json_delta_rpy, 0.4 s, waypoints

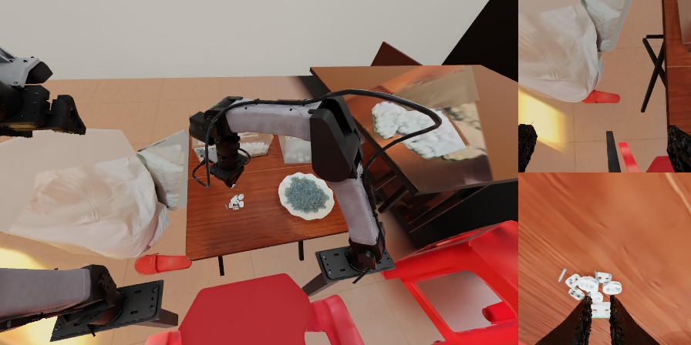R 273 12 70, -3 -2 -100, 72 -70 -1, 16. L 273 348 306, 44 -2 -90, -3 -100 1, 94. Camera -104 28 577, 62 -17 -77, -19 -98 7

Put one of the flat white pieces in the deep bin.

{"right": {"position": {"x": 2.3, "y": 1.6, "z": 7.7}, "rotation": {"roll": 0.9, "pitch": -1.1, "yaw": 0.0}, "grip": 0.13}, "left": {"position": {"x": -0.1, "y": 0.0, "z": 0.0}}}
